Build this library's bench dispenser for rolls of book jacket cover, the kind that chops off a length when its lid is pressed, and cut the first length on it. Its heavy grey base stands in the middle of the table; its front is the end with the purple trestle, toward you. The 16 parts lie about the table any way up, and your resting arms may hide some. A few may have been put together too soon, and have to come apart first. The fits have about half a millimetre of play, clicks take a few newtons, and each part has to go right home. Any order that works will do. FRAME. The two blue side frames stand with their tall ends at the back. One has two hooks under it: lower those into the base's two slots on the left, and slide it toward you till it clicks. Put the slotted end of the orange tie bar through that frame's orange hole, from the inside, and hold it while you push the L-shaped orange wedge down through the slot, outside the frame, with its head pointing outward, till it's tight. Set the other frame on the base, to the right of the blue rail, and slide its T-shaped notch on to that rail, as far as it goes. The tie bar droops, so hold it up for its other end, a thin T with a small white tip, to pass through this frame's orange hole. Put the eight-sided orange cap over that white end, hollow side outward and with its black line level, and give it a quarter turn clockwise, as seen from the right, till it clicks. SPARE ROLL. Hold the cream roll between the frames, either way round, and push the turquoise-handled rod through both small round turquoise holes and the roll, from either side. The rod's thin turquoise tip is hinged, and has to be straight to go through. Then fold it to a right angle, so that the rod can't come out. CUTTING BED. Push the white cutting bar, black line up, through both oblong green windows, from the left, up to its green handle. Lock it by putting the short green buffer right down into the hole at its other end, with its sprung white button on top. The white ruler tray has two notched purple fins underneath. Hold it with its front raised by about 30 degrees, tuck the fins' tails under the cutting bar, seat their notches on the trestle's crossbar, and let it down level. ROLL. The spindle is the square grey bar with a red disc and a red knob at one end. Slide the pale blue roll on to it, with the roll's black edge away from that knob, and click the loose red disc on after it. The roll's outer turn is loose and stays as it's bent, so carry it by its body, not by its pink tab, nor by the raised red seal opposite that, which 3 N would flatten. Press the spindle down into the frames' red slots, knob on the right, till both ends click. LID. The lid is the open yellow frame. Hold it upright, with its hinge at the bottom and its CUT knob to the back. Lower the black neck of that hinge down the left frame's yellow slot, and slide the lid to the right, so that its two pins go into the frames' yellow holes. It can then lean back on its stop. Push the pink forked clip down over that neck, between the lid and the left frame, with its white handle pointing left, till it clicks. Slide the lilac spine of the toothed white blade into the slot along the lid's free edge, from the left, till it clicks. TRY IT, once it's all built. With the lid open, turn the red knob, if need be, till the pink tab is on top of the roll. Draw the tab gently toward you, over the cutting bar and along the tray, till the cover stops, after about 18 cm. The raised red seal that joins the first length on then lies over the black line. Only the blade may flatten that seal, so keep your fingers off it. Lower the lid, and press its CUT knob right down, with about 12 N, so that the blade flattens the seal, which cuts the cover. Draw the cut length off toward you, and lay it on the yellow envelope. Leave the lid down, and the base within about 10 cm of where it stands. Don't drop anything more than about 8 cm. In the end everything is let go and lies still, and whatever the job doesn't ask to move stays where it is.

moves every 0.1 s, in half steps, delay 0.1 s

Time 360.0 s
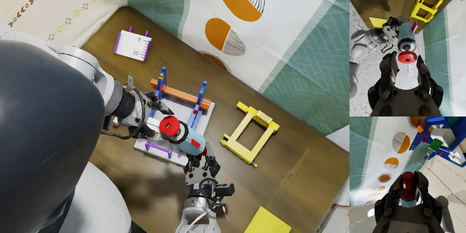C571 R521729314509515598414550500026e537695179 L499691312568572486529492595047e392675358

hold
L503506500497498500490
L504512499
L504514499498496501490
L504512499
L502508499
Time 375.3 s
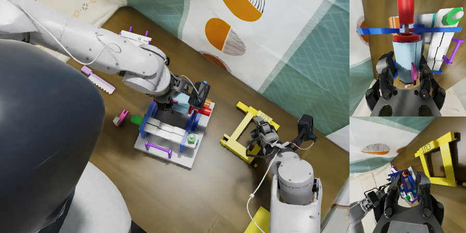C571 R562744333483558580527581448036e554694207 L504746349530595506464518408062e415653359

L500518503
L500512503
L501506502
L501504502
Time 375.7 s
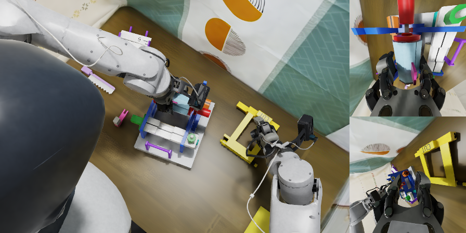C571 R562744333483558580527581448036e554694207 L504748349530595506464517408062e415654359

hold
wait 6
L500506500502500499490
L500510500
L498514497502502499490
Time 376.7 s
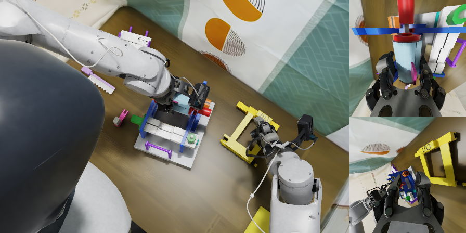C571 R562744333483558580527581448036e554694207 L504750350530595507464519409062e415655359

L499514498
L497514500
L500514500502500499490
L500514500
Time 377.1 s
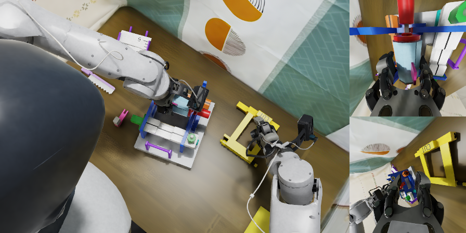C571 R562744333483558580527581448036e554694207 L505752350532594509464520409062e415656359

L498514497
L497508500
hold
hold
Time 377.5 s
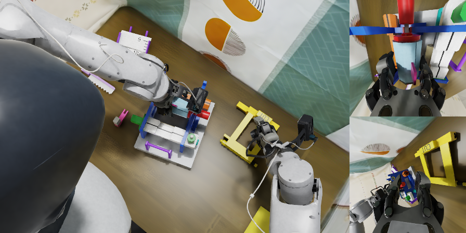C571 R562744333483558580527581448036e554694207 L504754349532594509464520409062e416657359

hold
L500504500
L500508500
L498510501
L498510501
L498506501
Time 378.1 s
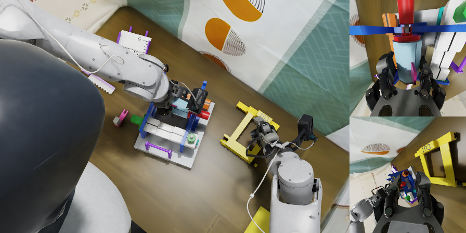C571 R562744333483558580527581448036e554694207 L504756350532594509464521409062e416658358

hold
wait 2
L499506498500502500490
L499510498
L499514498
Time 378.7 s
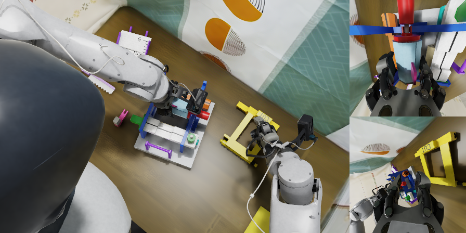C571 R562744333483558580527581448036e554694207 L504757350532594508463521409062e416659358

L500514500
L498512501
L498512501
L498508501
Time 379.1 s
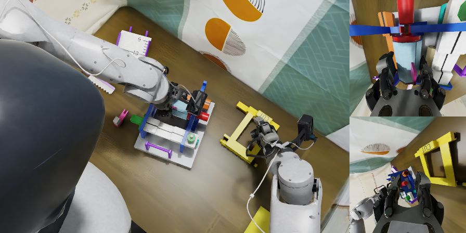C571 R562744333483558580527581448036e554694207 L504759350532594508463520409062e416660358

hold
hold
hold
R497522510499500498500 L498502501501500502514
R492542519496500498500 L498502501501500502514
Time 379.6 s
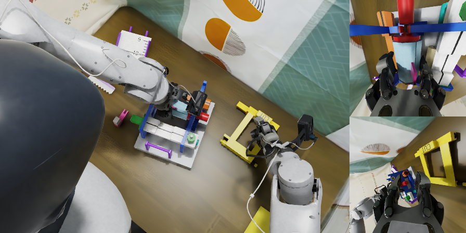C571 R563745334484558580528580447036e554695209 L504759350532594508463521409063e416660358

R486550521488494494500 L497494500500500500511
R487544522482488489500 L496484495
R492528519476486485500 L489458496
R494518515474484482500 L485436494
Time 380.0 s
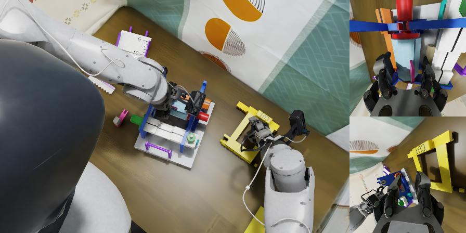C571 R561756337484570570538570439036e554696216 L502757349531595508463520409074e414658359

R495510514477484483500 L485424496495498494500
R497508512478486484500 L485422496490494490500
R497506510484490489500 L488440501491494492500
R496508511482490486500 L492442509486490485500
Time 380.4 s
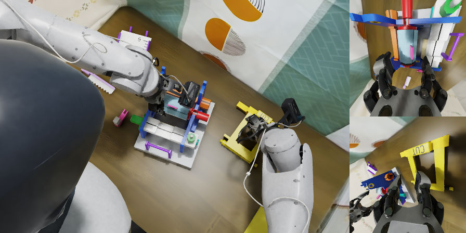C571 R560758338486581557551555434036e556694226 L499743349535593505467517407074e405652361

R495514506474486482500 L490436517480482480500
R493504510486490491500 L493454518488486487500
R497504512487490490500 L492462526490486487500
R498514504476488485500 L488456537485480484500
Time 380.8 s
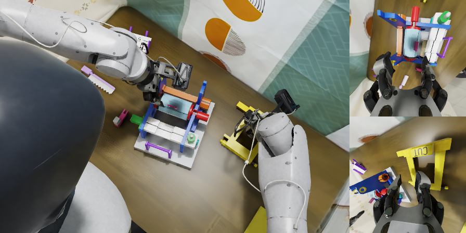C571 R560762338491590543561539431036e557691234 L497734353545589499478510403074e394651362

R493506508484490489500 L489466536489484488500
R496504511487490490500 L488474537491484492500
R498512504480490487500 L480474550490478490500
R494508509482490489500 L479476556493478490500
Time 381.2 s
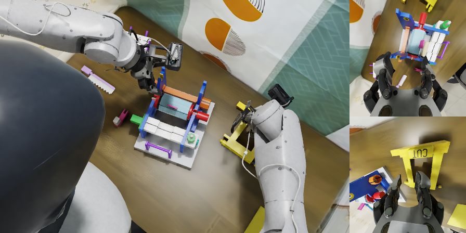C571 R560764339497595530569523432036e556689243 L493728362552585499493503400074e385650361

R496506511484490489500 L475484554494480492500
R496508508483490488500e484494545 L469486556494478492500
R493508508482488486500 L464488565495476494500
R490506507490494493500 L481492537498486497500
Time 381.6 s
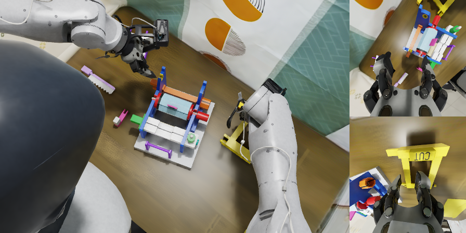C571 R560766339504598517576508435036e554686251 L487726374556583504509500400074e377651360

R495504506492496496500 L477496535498486497500
R500506503491496494500 L467500545498482497500
R496504505490494493500 L456502561499476496500
R495502504492494496500 L473500538499484498500
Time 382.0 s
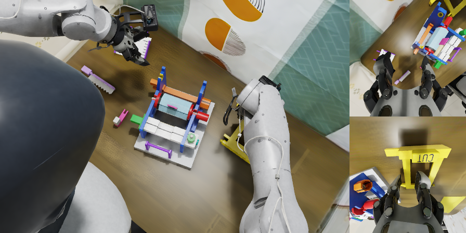C571 R560767340508599511578501437036e552685256 L480726384557581511521499402074e372651358

R497500502 L470506533500484500500
L465508537500482500500
L461512537500484500500
L472508529500486500500
